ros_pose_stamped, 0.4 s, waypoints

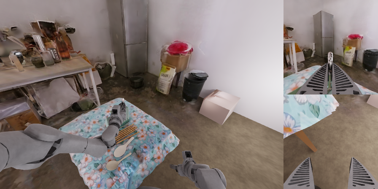R 438 -235 -124, 51 -1 -86, -2 -100 0, 119. L 752 179 171, 99 -7 -8, -7 -100 0, 10. Base. Camera 40 27 721, 84 0 -54, 0 -100 0
right_pose: {position: {x: 0.4376, y: -0.2346, z: -0.1237}, orientation: {x: 0.964, y: -0.011, z: 0.264, w: 0.002}}
right_gripper: {position: 0.1192}
left_pose: {position: {x: 0.7524, y: 0.1787, z: 0.1711}, orientation: {x: 0.734, y: -0.025, z: 0.678, w: 0.023}}
left_gripper: {position: 0.0101}
base: {forward: 0.0000, left: 0.0000, turn_left: 0.000}

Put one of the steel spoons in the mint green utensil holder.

right_pose: {position: {x: 0.4378, y: -0.2346, z: -0.1237}, orientation: {x: 0.965, y: -0.011, z: 0.263, w: 0.002}}
left_pose: {position: {x: 0.7524, y: 0.1776, z: 0.1706}, orientation: {x: 0.737, y: -0.030, z: 0.675, w: 0.024}}
left_gripper: {position: 0.0238}
